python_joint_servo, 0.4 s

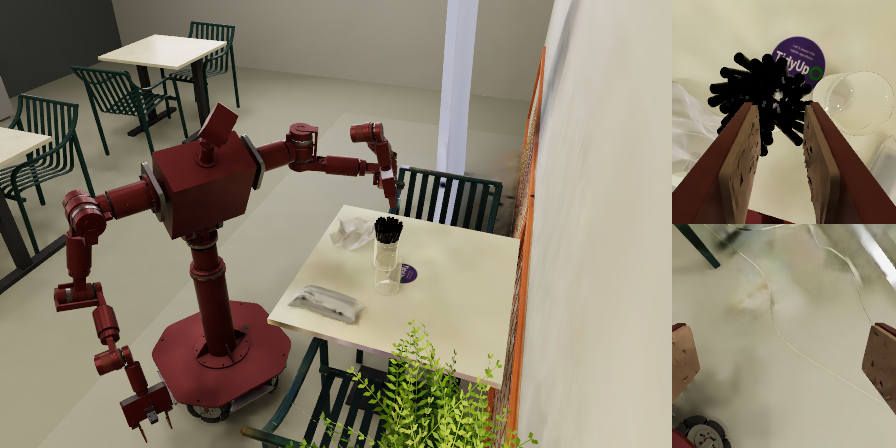R joints 119 -75 -86 -76 19 53 -8, 473 -413 -217, 42 0 -91, -1 -100 -1, 74. L joints -21 38 -48 -111 -86 135 -105, 475 553 302, 13 17 -98, 81 -59 0, 18. Base. Head 44 49. Camera 1605 -520 1266, -67 49 -56, 59 81 0
right.servo_j([2.072, -1.312, -1.507, -1.320, 0.332, 0.923, -0.141])
right.gripper.move(0.074)
left.servo_j([-0.365, 0.671, -0.830, -1.936, -1.499, 2.348, -1.830])
left.gripper.move(0.018)
base.move(0.000, 0.000, 0.000)
head.move(0.772, 0.849)

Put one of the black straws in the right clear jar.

left.servo_j([-0.370, 0.693, -0.715, -1.925, -1.541, 2.315, -1.831])
base.move(0.000, 0.000, 0.001)
